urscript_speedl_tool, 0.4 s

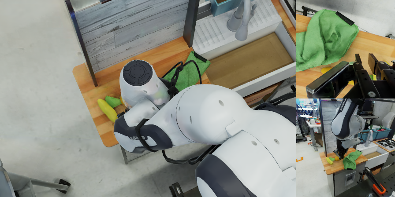R -20 1323 344, 0 100 -2, -77 -2 -64, 17. Camera 1404, 1 96 28, 100 -1 0

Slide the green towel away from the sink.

speedl(in_tool([-0.005, 0.000, 0.015, 0.00, 0.01, 0.00]), a=5)
rq_move(204)
